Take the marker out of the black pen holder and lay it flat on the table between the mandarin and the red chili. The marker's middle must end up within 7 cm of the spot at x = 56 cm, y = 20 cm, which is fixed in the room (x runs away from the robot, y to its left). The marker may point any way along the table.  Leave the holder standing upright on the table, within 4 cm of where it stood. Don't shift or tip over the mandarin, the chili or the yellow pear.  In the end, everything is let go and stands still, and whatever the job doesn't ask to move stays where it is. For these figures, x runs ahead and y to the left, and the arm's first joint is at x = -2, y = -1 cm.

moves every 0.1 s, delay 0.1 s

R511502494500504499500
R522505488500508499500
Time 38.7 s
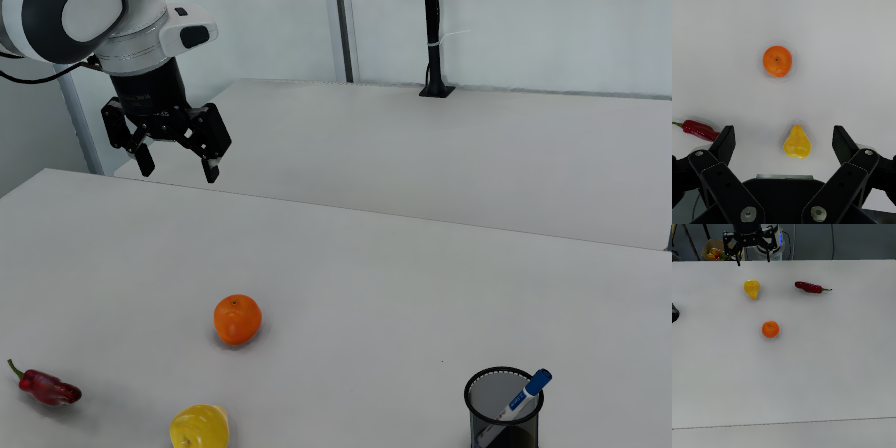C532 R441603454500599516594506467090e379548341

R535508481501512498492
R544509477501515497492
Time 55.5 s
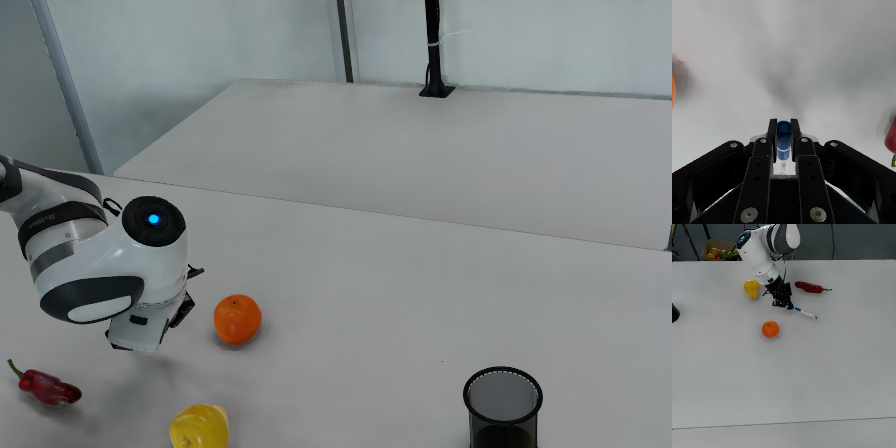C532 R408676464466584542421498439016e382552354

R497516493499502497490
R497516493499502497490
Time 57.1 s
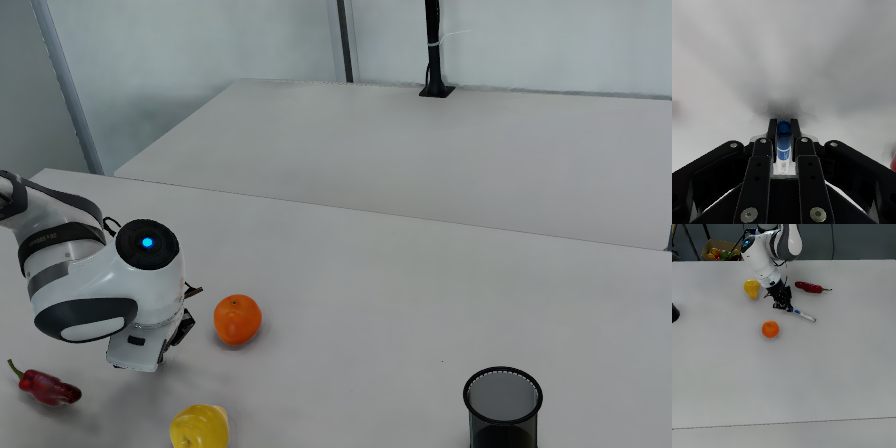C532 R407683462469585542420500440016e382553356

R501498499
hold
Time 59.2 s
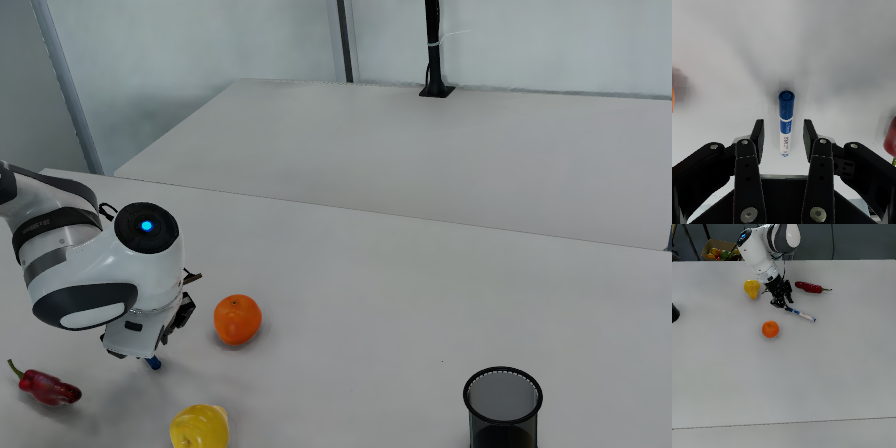C532 R408671462468584543419499441041e380550349

R505449488
R505459488
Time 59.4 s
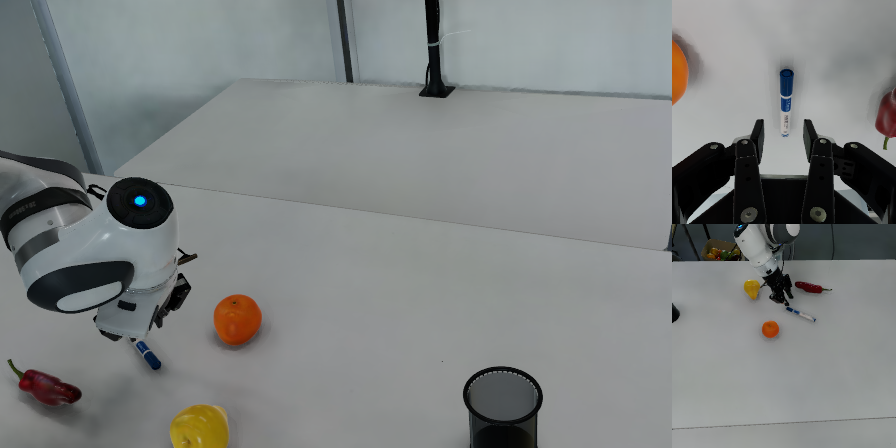C532 R408662461468584544419500441041e378549344

R504476490
R504490492
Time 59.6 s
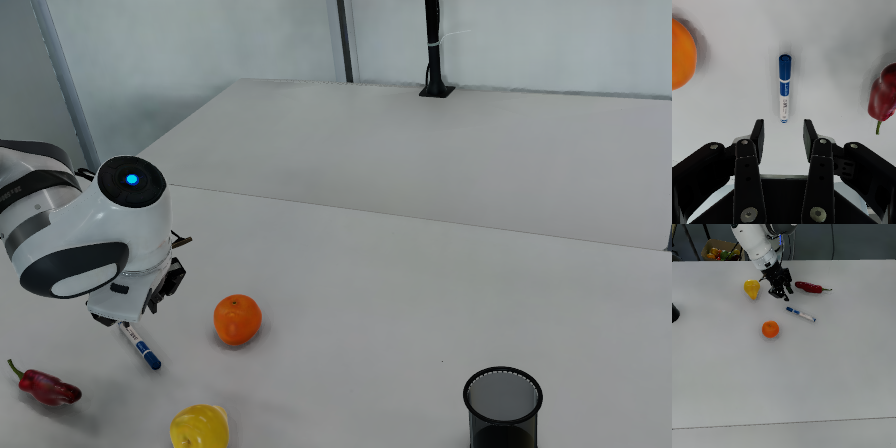C532 R408656460467584544419500441041e376548340

R504500494498499498500
R504504494497499498500
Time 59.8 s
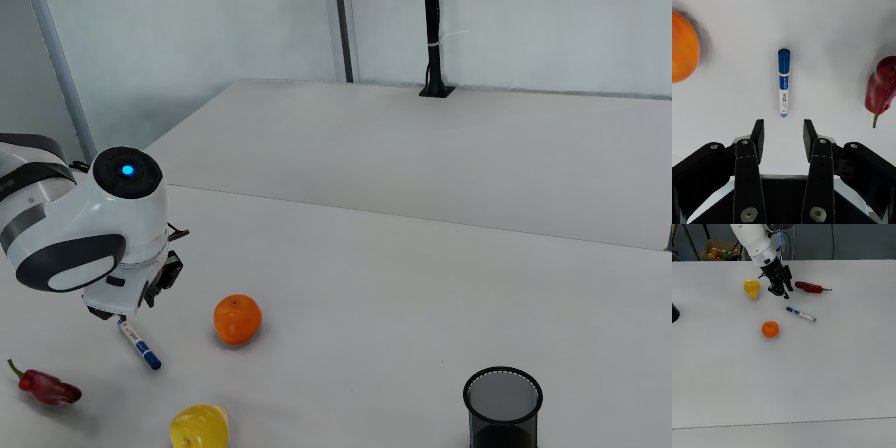C532 R408655460467583544419500441041e376547339

R504504494497499498500
R504503496
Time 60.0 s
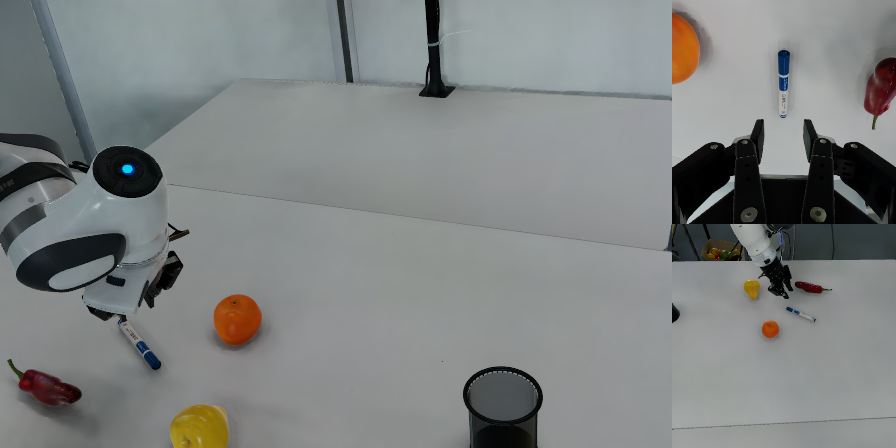C532 R409656459468584543420500441041e376547339

R502502498
hold
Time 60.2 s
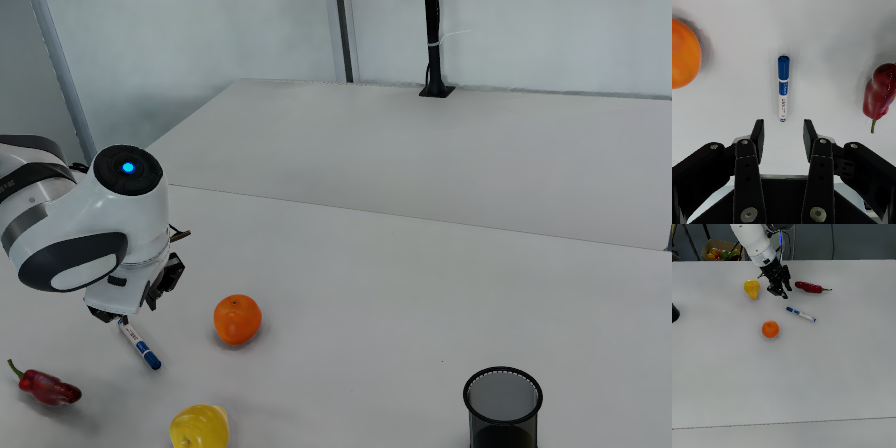C532 R410656459468585542420500441041e376547339

hold
hold
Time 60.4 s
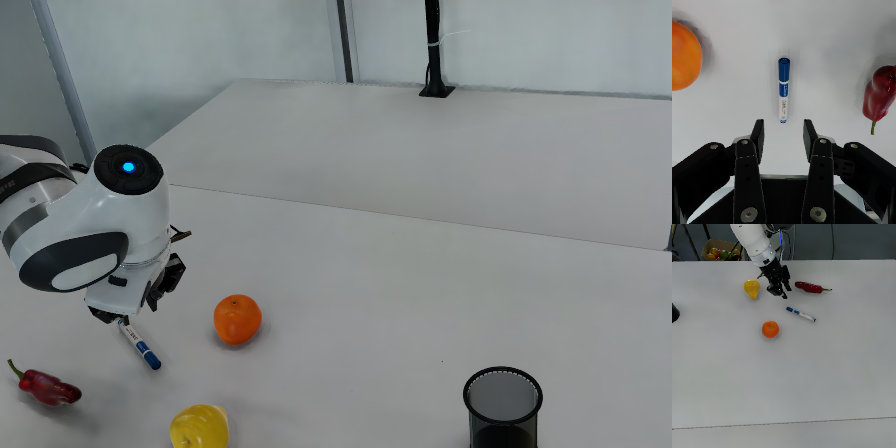C532 R410656459469585542420500440041e376547339

hold
hold
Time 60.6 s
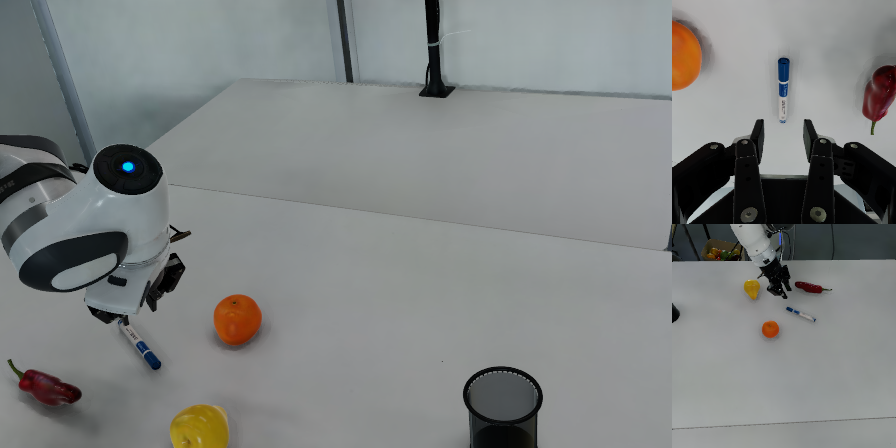C532 R409656459468585542420500440041e376547339

hold
hold
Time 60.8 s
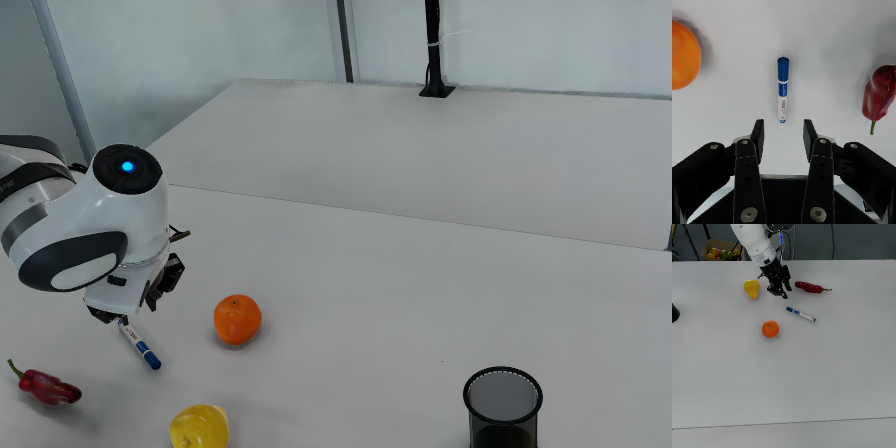C532 R409656459468585542420500440041e376547339

hold
hold
